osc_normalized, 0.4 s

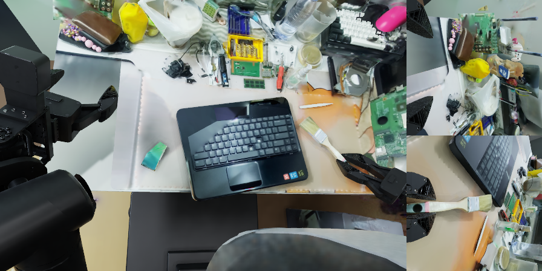R 257 -350 19, 58 58 -58, 71 -71 0, 19. L 373 341 178, 78 -21 -59, -25 -97 2, 92. Camera 141 212 707, 23 -19 -95, 1 -98 20

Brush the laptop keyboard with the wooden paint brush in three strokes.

[0.035, 0.053, 0.354, -0.117, 0.087, 0.192, 0.74, 0.000, 0.000, 0.000, 0.000, 0.000, 0.000, -1.00]
